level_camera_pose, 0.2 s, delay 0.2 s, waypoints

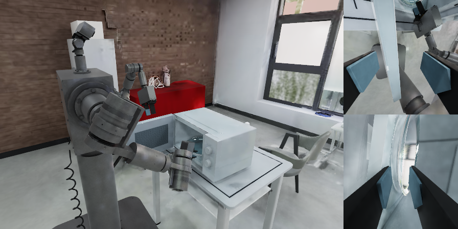R 138 643 1059, 54 39 75, 22 -92 32, 25. L -129 402 1131, 23 91 -34, 50 -41 -76, 65. Base. Camera 705, 0 34 94, 100 0 0
R534661515554539575522408532025 L468601533523591466550459424065 B500500500

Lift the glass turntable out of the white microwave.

R535661516554539575522408532024 L468600533523591467551460424065
